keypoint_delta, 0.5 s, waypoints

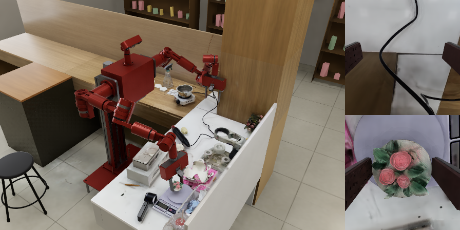R 24 1217 1126, 11 99 -10, -70 0 -72, 67. L 284 1133 1869, -1 100 -2, -84 0 54, 94. Camera 1299, 0 56 83, 100 0 0

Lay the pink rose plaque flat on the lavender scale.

R500518501492500491510500510
